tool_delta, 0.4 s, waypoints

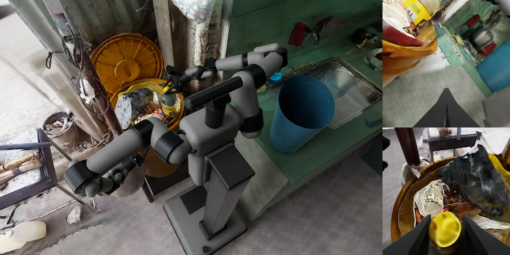R -133 841 783, -84 47 -27, -31 -1 95, 34. L -221 970 525, 69 0 73, 46 -77 -44, 0. Base. Camera 991, -1 83 55, 100 1 0

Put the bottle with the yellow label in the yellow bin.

R489499506501500500466 L500500500
